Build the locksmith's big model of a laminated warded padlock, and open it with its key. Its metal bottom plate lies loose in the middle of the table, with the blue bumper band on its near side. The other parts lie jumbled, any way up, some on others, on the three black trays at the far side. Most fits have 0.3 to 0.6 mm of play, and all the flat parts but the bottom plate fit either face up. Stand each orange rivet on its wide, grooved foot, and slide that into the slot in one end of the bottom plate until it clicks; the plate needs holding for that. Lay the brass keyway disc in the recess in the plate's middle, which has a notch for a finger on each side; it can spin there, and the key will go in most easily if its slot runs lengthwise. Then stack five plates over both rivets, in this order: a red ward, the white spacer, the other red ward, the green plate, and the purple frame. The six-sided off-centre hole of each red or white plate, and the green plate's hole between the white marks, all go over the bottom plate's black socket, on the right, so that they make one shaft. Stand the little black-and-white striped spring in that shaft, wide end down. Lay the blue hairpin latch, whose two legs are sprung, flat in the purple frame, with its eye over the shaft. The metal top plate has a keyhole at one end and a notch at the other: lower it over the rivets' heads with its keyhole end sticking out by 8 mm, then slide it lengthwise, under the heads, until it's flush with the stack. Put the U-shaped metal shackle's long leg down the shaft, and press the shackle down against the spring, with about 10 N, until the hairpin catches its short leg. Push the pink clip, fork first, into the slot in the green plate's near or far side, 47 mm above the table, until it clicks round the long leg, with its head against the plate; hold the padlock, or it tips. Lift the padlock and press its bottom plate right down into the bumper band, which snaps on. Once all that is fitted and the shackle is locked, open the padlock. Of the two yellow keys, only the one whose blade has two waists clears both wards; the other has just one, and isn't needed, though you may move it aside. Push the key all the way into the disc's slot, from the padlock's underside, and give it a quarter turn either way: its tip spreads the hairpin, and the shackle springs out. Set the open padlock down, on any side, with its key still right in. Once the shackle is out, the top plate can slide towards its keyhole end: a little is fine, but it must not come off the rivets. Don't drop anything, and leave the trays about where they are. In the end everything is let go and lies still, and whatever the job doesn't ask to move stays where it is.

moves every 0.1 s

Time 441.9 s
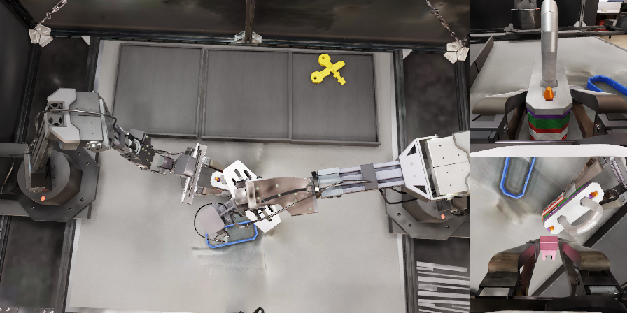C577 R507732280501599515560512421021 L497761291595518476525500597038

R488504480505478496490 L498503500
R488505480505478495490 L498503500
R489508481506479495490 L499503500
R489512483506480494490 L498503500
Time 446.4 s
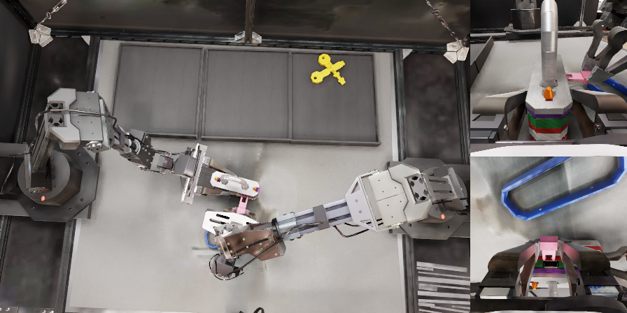C577 R502760274510592537597499475021 L497761291595518476525500597038

R498493505 L498503500
R499493507 L498503500
R499493509 L498503500
R499493511 L498503500
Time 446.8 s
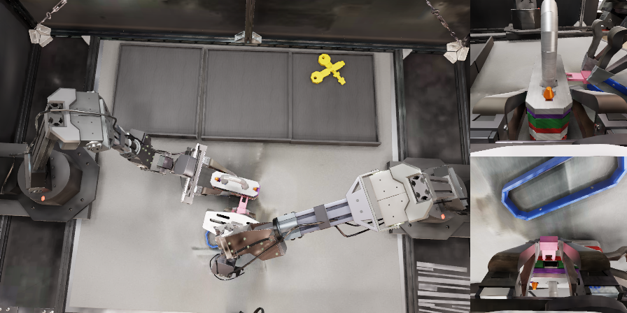C577 R502760274509593537597500476021 L497761291595518476525500597038

R500494512 L498503500
R499493512 L498503499
R499493512 L498503500
R499493511 L498503500
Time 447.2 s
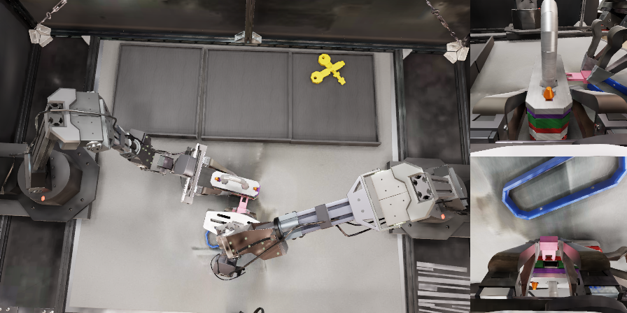C577 R502760274509593536597500476021 L498761291595518476524500597038

R498493512 L498503500
R498493511 L498503499
R499493511 L498503500
R499493511 L498502499
R498494509 L498503498
R498495508 L498503497
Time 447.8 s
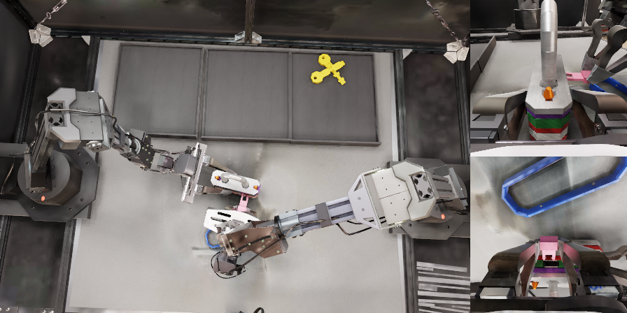C577 R503760275509593536597500476021 L498761292596518477523500597038

R499495507 L498503497
R498495507 L497503497
R498495507 L497503496
R499496507 L498503496
R498495507 L497503496
R498495506 L497503497
R498495507 L497504497
R498495507 L497503496
R498495507 L497503496
R498496507 L498503496
R498495506 L498503496
R498495507 L497503496
R498495507 L498502497
R498495507 L498503496
R498495507 L498503496
R498496506 L498503497
R498494507 L498502496
R498493506 L498503496
R499493507 L498503496
R500495507 L498503496
R500500505 L498503497
R499501504 L498502496
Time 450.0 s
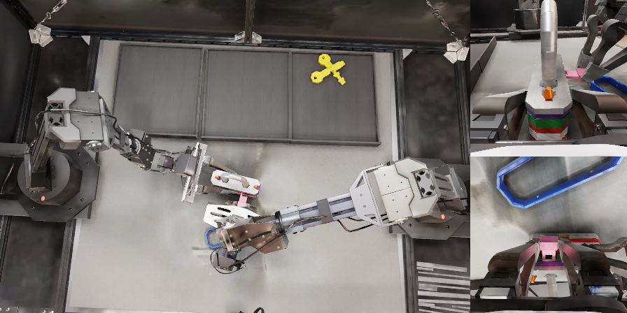C577 R503759279509593537597501475021 L498761292596518477523500597038

R498500500 L497503496
R497500494 L498502496
R497498491 L498502496
R498497491 L497503496
R499498491 L498502497
R500499491 L497503496
